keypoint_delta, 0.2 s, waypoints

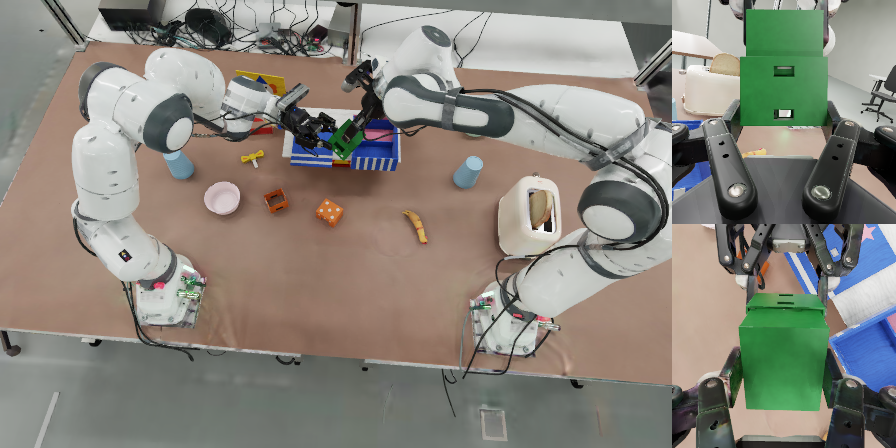R 58 845 644, -43 90 0, 51 24 83, 54. L 14 898 657, 85 -6 -53, -53 -23 -82, 60. Camera 1190, 2 92 40, 100 -2 0

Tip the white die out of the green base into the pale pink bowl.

R510485495520510536479490469 L493518499521511532478492467
